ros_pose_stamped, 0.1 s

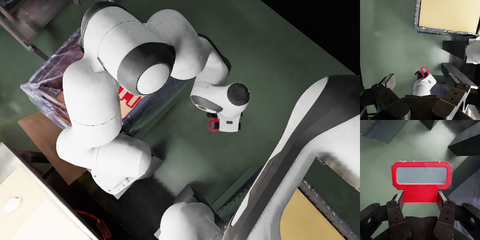R -375 -13 -1, 0 0 -100, 65 -76 0, 53. L -368 191 517, -4 1 -100, 100 1 -4, 85. Camera -102 6 1079, -13 -12 -98, -67 74 0
right_pose: {position: {x: -0.3745, y: -0.0129, z: -0.0006}, orientation: {x: 0.939, y: 0.344, z: 0.001, w: 0.000}}
right_gripper: {position: 0.0527}
left_pose: {position: {x: -0.3682, y: 0.1912, z: 0.5171}, orientation: {x: -0.704, y: -0.710, z: 0.009, w: 0.019}}
left_gripper: {position: 0.0849}

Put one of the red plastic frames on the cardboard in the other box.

right_pose: {position: {x: -0.3782, y: 0.0214, z: -0.0039}, orientation: {x: 0.955, y: 0.298, z: 0.000, w: 0.000}}
right_gripper: {position: 0.0124}
